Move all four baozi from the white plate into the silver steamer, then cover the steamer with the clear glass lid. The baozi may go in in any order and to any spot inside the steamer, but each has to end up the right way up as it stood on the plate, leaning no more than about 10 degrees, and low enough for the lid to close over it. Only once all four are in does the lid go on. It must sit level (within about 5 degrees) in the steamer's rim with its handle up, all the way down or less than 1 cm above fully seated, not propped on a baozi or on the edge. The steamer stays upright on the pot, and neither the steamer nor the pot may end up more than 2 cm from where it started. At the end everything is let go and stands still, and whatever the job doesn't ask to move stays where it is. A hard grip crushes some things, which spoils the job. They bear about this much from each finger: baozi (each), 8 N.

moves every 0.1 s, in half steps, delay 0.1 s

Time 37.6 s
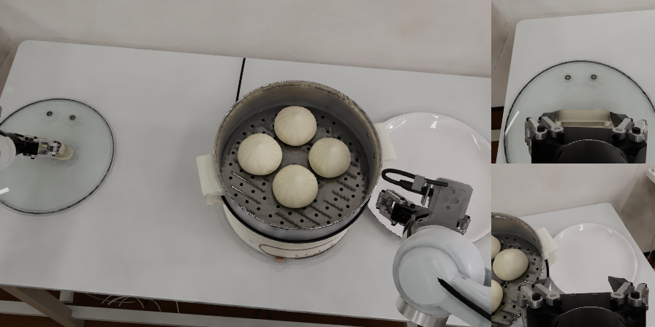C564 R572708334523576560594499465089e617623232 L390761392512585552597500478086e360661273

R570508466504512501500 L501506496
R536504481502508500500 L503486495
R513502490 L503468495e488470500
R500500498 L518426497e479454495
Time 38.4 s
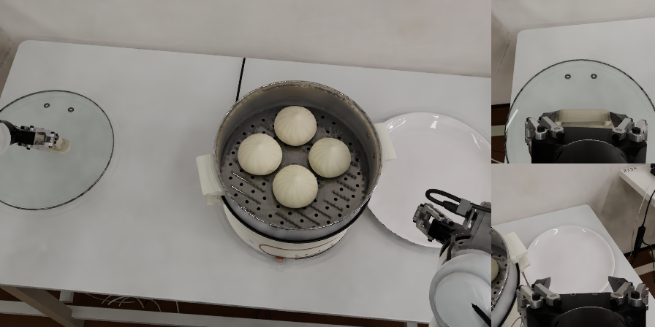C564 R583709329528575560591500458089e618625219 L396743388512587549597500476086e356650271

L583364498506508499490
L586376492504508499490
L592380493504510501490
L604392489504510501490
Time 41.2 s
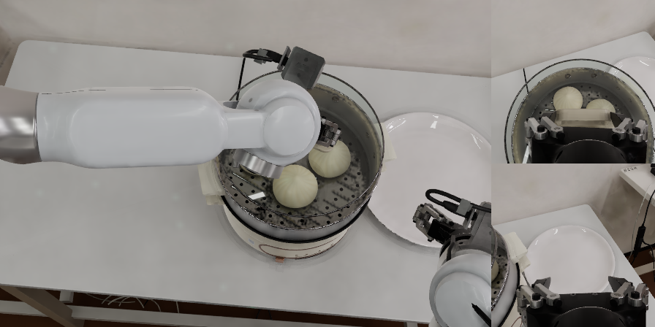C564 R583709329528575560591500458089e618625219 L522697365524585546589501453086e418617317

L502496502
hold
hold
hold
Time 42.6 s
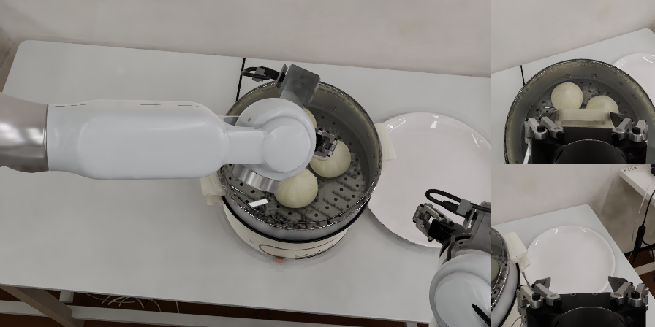C564 R583709329528575560591500458089e618625219 L522705366524585547589500454086e419622317

L499518496
L499512496498500500514
L499510496498500500506
L499508496500500500505
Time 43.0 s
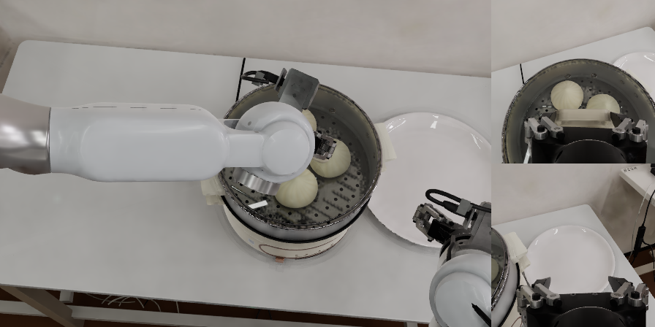C564 R583709329528575560591500458089e618625219 L522707366524585547589500454087e419623318

L497510492
L497512490
L495514493
L495512495
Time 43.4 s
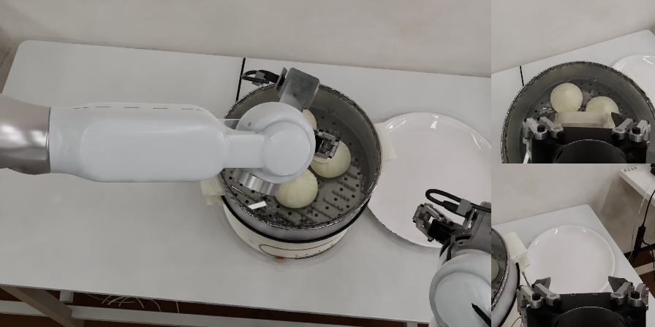C564 R583709329528575560591500458089e618625219 L523707366525584548589500454090e419623318

L497508496
L499504496
hold
hold
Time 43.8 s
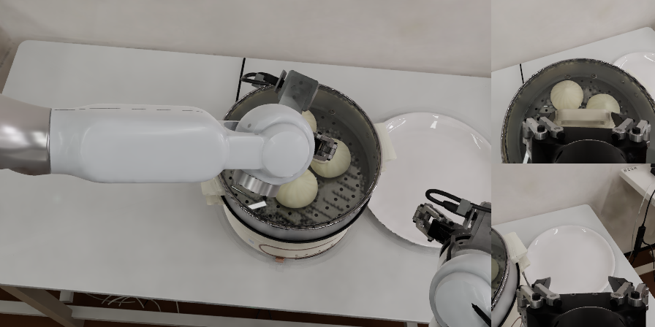C564 R583709329528575560591500458089e618625219 L522708365524585547589500454090e419623318

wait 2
L492478487
L482456474
L462432457508502497500
L443426441515502492500
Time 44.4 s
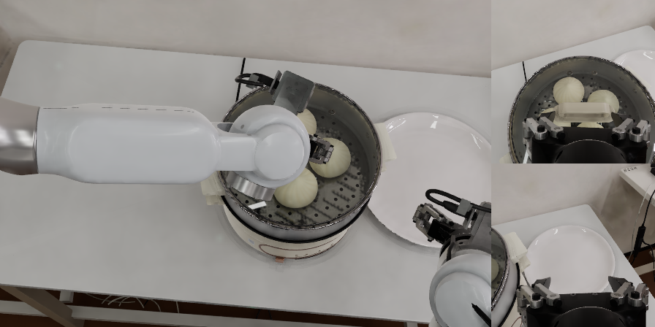C564 R583709329528575560591500458089e618625219 L519703362524585547589500454090e414621317

L434438435517502490500e405494473
L438452434517504492500e411504470
L452468446513504492500
L466474458509502495500
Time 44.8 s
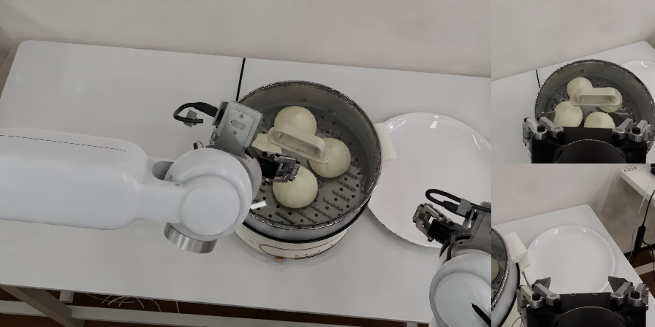C564 R583709329528575560591500458089e618625219 L506692351529577557589500454090e398618312

L481484480506500497500
L497492492
hold
hold
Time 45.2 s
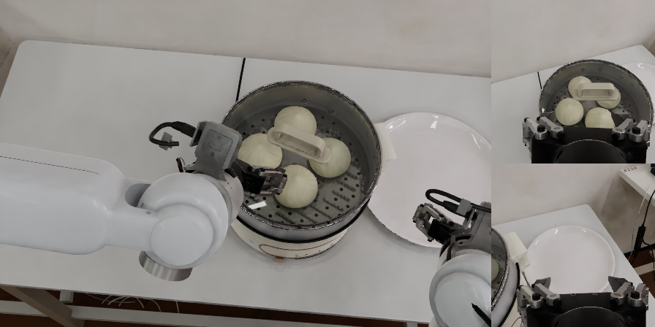C564 R583709329528575560591500458089e618625219 L502689347531575559589500454090e393618310

hold
hold
hold
hold
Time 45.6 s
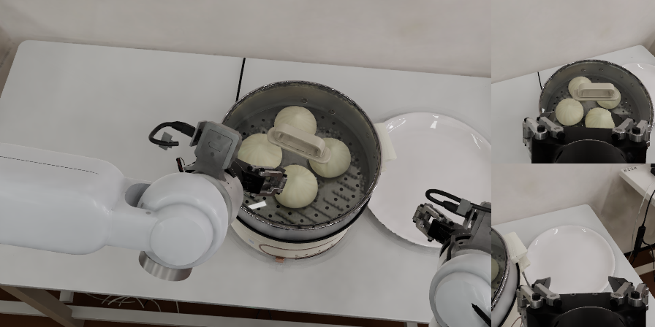C564 R583709329528575560591500458089e618625219 L502689347531575559589500454090e393618310

hold
hold
hold
hold
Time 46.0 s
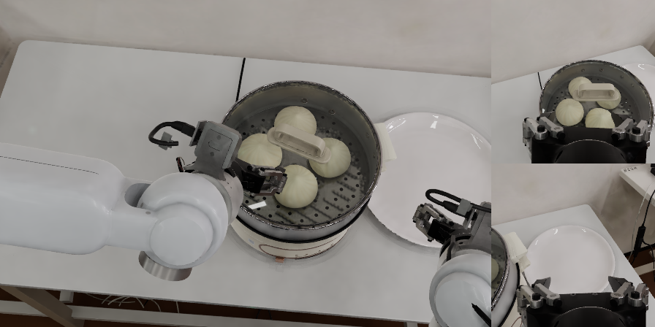C564 R583709329528575560591500458089e618625219 L502689347531575559589500454090e393618310

hold
hold
hold
hold
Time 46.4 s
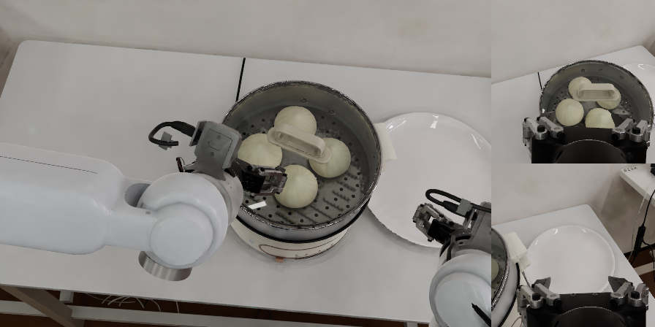C564 R583709329528575560591500458089e618625219 L502689347531575559589500454090e393618310

done
